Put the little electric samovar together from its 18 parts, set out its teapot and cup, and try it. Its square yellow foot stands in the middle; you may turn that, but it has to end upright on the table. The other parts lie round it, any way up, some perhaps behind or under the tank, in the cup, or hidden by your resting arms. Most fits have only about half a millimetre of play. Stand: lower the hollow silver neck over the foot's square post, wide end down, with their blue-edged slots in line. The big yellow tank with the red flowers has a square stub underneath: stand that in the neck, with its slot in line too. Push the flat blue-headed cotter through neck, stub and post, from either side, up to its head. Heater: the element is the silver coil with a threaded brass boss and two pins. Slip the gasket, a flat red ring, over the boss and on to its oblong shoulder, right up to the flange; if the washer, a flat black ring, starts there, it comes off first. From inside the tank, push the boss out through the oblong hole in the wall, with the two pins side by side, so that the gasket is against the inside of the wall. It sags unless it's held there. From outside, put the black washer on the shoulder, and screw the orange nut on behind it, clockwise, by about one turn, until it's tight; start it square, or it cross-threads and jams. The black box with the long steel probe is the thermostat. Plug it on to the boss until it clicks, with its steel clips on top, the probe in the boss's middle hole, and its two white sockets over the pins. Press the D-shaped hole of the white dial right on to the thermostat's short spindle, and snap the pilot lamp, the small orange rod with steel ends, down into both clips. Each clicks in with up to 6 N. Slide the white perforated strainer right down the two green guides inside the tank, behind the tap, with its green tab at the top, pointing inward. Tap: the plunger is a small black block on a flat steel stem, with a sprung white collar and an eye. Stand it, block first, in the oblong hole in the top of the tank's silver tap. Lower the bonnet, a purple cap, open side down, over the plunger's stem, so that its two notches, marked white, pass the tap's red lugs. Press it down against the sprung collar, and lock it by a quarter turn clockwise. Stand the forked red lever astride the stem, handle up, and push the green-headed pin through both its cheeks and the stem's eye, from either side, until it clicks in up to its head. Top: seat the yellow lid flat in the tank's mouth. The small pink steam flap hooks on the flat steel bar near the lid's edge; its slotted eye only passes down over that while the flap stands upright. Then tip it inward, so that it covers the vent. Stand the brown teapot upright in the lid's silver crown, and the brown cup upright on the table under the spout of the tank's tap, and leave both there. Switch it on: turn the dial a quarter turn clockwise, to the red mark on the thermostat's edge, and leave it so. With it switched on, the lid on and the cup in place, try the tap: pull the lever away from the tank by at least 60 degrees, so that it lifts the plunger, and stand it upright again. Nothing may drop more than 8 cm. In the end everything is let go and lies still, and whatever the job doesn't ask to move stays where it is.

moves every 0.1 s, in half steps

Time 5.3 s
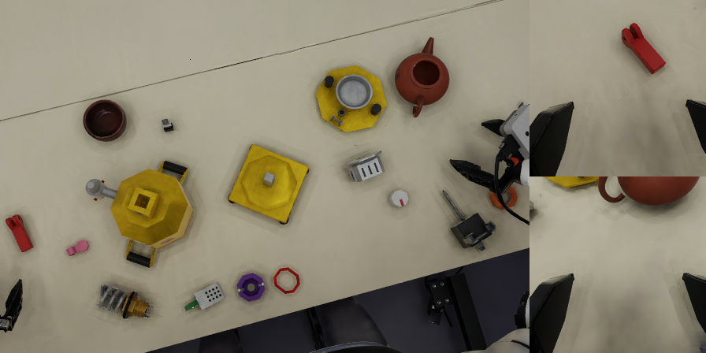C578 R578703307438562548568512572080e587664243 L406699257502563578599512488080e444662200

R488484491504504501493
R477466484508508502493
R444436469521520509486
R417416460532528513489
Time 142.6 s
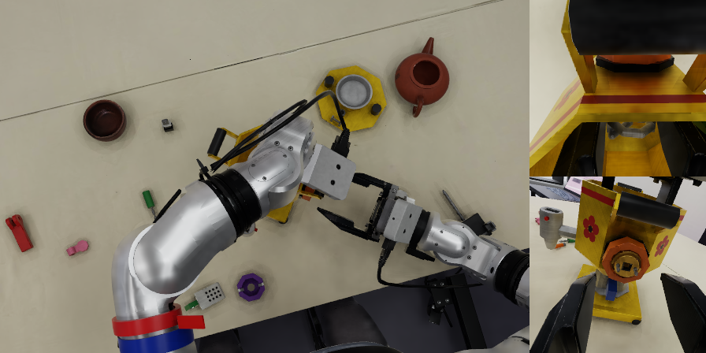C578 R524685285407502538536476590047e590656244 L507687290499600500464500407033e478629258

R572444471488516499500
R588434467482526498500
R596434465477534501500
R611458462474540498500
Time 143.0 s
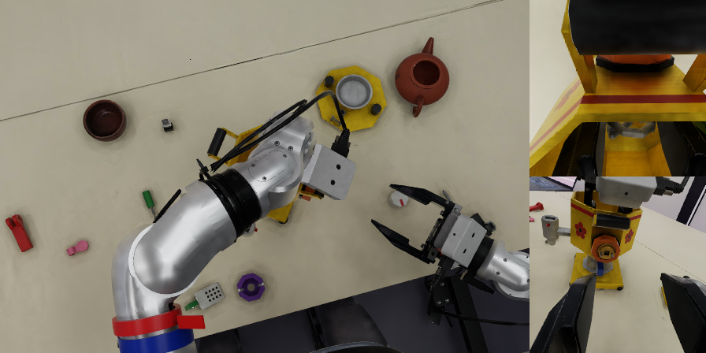C578 R542676279416512552550483585047e596637239 L507687290499600500464500407033e478629258

R618482461471544500500
R622518460472544498500
R626542461473544494500
R622570460474540490500
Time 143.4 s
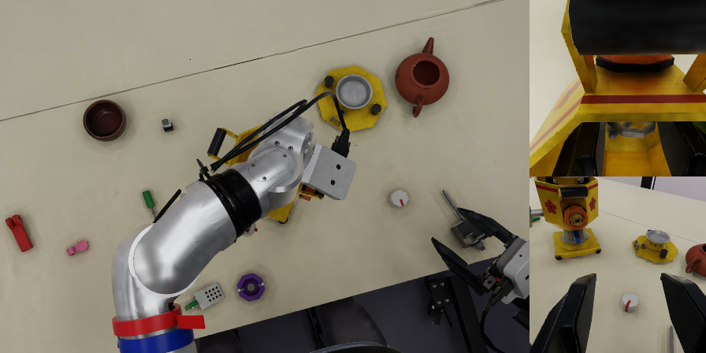C578 R562679272432523569570495571047e595631236 L507687290499600500464500407033e478629258

R618586461474538488500
R605604464476532486500
R596612465476528486500
R575596470480520487500
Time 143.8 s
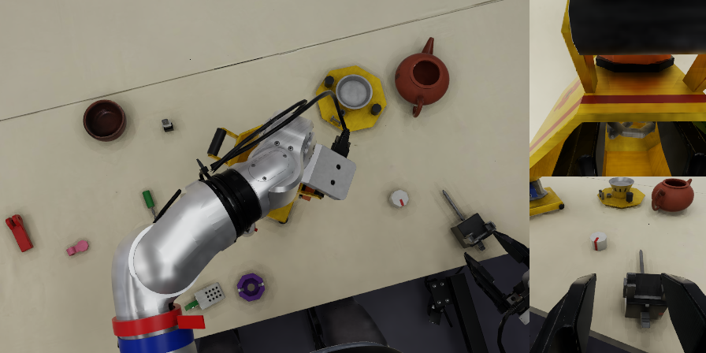C578 R577695268446532578583501556047e598642231 L507687290499600500464500407033e478629258

R559574476485514486500e500540463
R535544479488506489500e500516471
R521522488492502492500
R509506496497498495500
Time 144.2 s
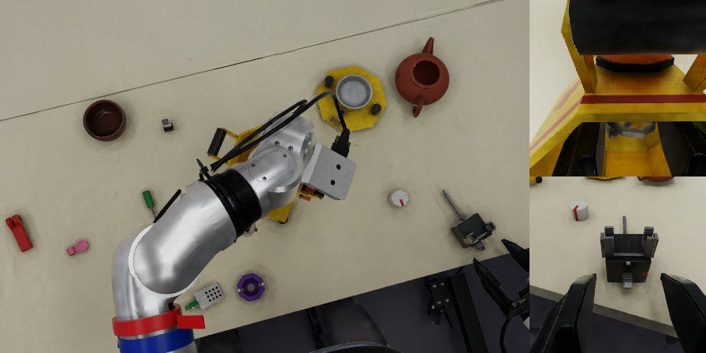C578 R582701267451536579585500553047e598647227 L507687290499600500464500407033e478629258

R507510487493500496500
R509508488493500496500
R507510485493500496500
R507508487495500497500
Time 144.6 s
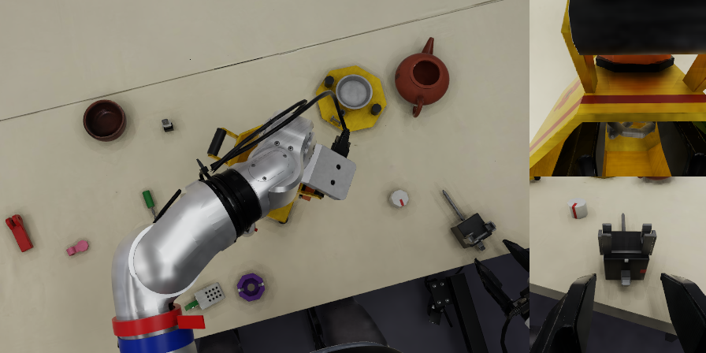C578 R583702266451538579585500552047e598647227 L507687290499600500464500407033e478629258

R504506491
R501504494
hold
hold
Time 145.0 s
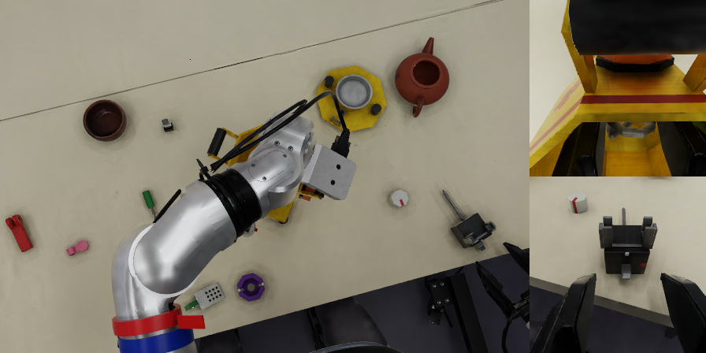C578 R583702265452539578585500553047e598647227 L507687290499600500464500407033e478629258

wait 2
R494504507
R491508514
R484516523
R483518523
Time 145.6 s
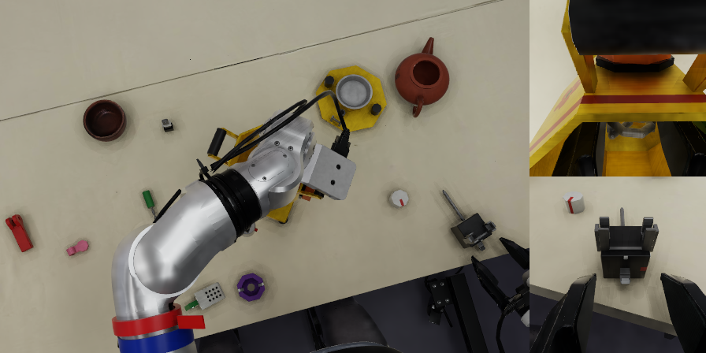C578 R582704268452539579585500552047e597648228 L507687290499600500464500407033e478629258

R483516521
R489508514
R491506512
R491504514
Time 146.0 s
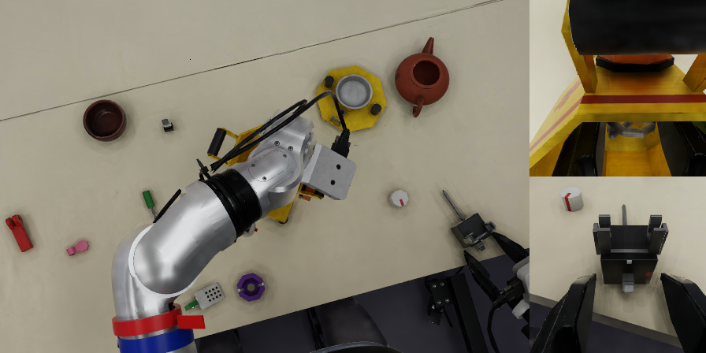C578 R581706270452540578585500552047e597649229 L507687290499600500464500407033e478629258

R488504518500500500500
R488504516
R486504515e501502496
R490504516e499502494
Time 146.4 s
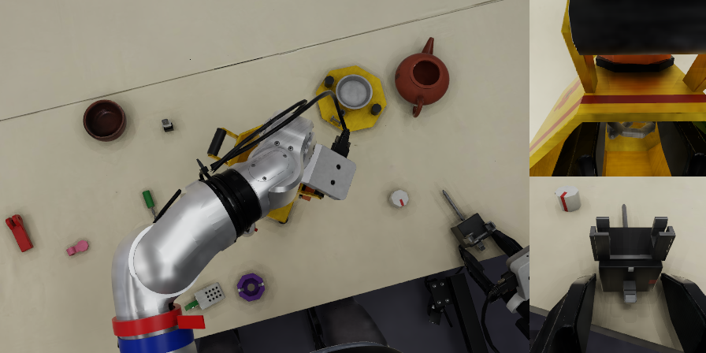C578 R580707272453541578586500551047e597649229 L507687290499600500464500407033e478629258

R491500514
R491496512
R492496506502498500460
R493496505502498500460
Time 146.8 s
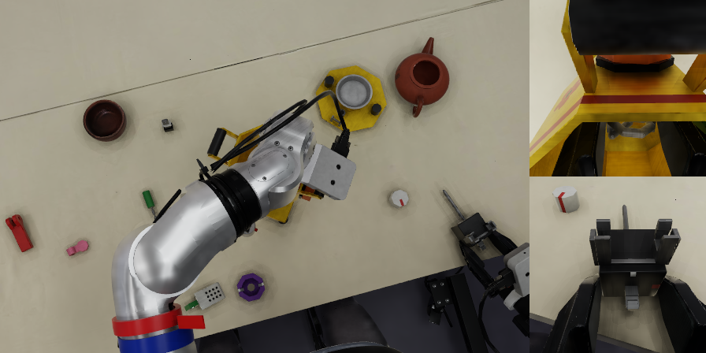C578 R579708273453541578586500551038e597650228 L507687290499600500464500407033e478629258

R495496505502498500462
R495496505502498500462
R497496505502498500462
R497496503
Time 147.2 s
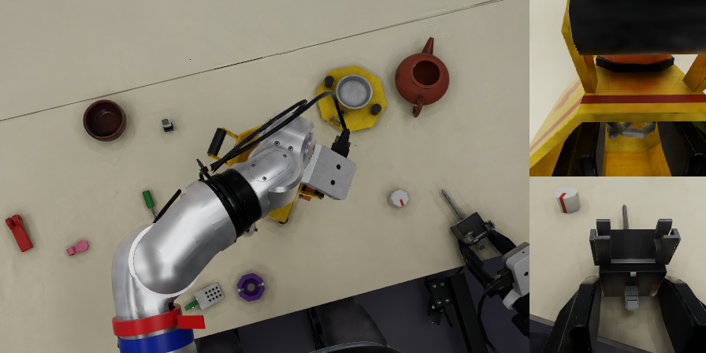C578 R579708273453541578586500552038e597649228 L507687290499600500464500407033e478629258

R499496504
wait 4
R500492500
R500482500
R492466500500496500490
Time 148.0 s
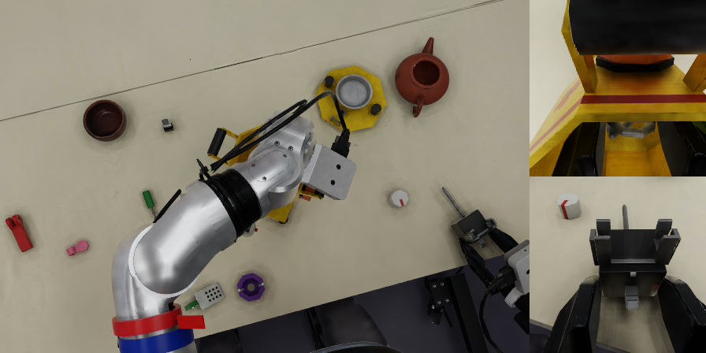C578 R578706274452540578585499552038e597648229 L507687290499600500464500407033e478629258

R484456500500494500490
R448450504502478502490
R417452506501464504490
R388456507500448502490
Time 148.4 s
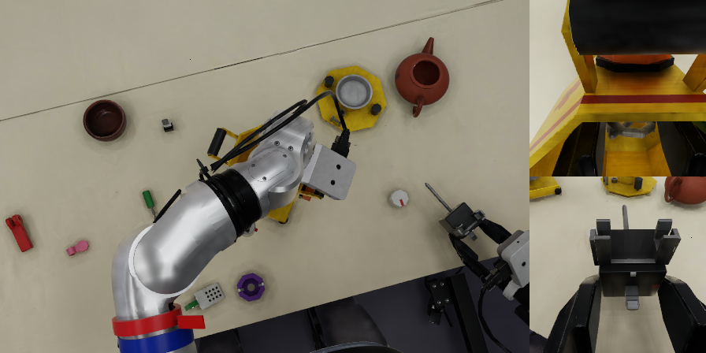C578 R569696275440540570575498566038e597639234 L507687290499600500464500407033e478629258

R375460506498440502490
R372462506498438502490
R376464504496440499490
R405472503498454500490
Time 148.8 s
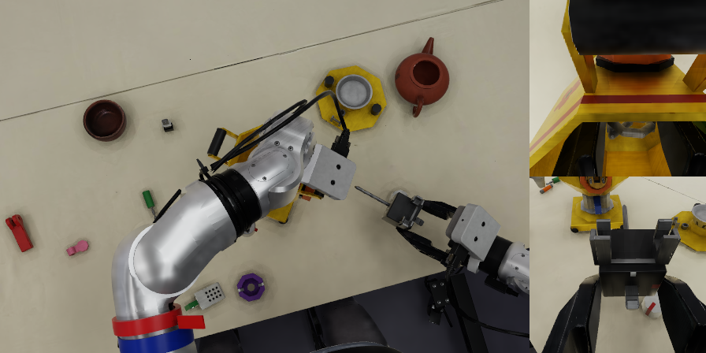C578 R549689277421539547550498586038e596633238 L507687290499600500464500407033e478629258

R430480502498466500490
R463490502498482500490
R481494502500492502490
R493496503
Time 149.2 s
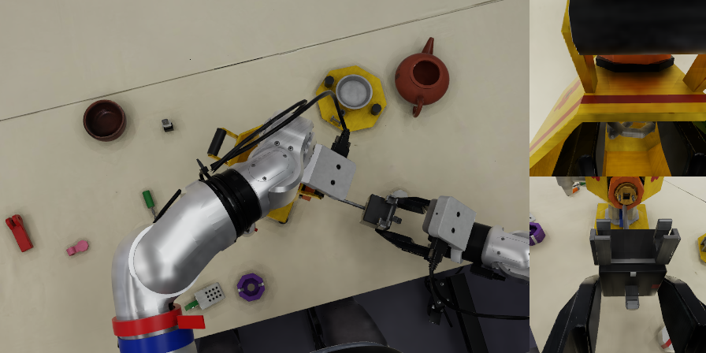C578 R541688277415541533536499593038e595634239 L507687290499600500464500407033e478629258

R495494505
R495494505
R495494505
R497496505
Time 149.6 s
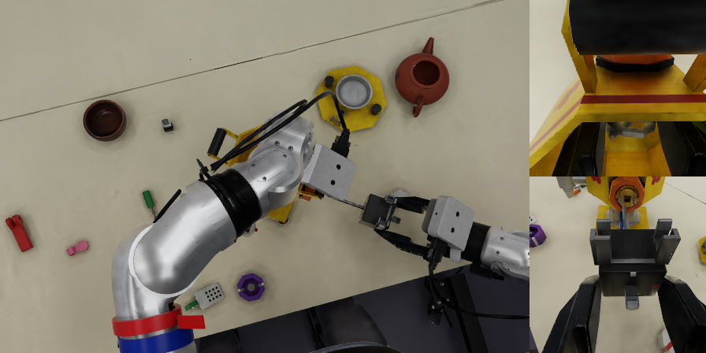C578 R541687277414540533536499593038e595634239 L507687290499600500464500407033e478629258

R497496503
R499498504
hold
hold
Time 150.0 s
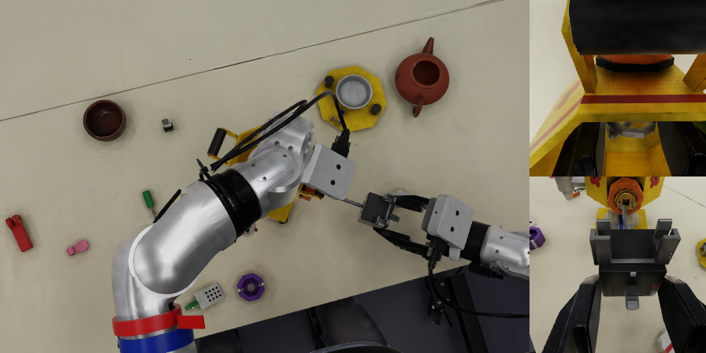C578 R540687277414539533536499593038e595634239 L507687290499600500464500407033e478629258

hold
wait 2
R496504501
R491508502498502502490
R487506503
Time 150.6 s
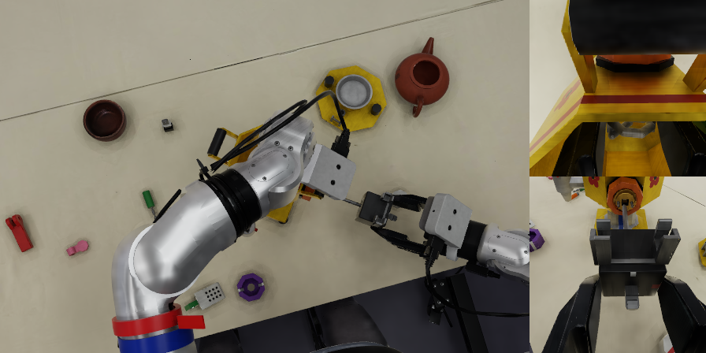C578 R540688278414539534537500593038e595635240 L507687290499600500464500407033e478629258

R487504503
R489500502
R494500499
R497498497
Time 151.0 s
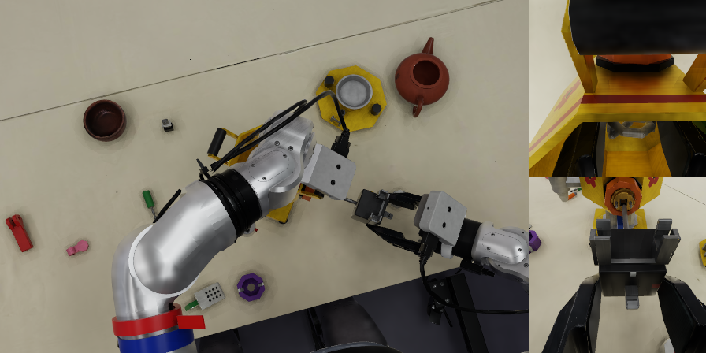C578 R538688279415540534537501593038e595636240 L507687290499600500464500407033e478629258

R497498497
R497498497
hold
hold
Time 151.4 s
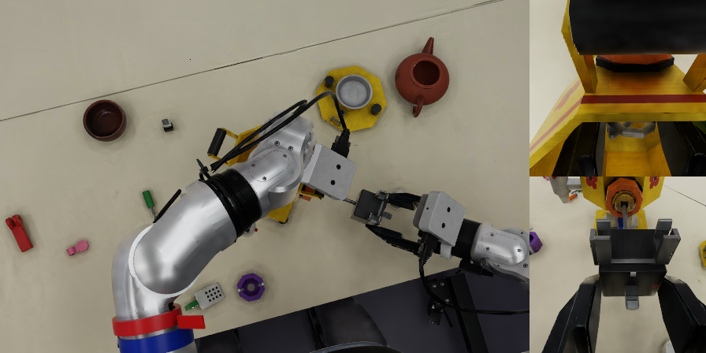C578 R538688279414539534537501593038e595636240 L507687290499600500464500407033e478629258

hold
R498500500
hold
hold
hold
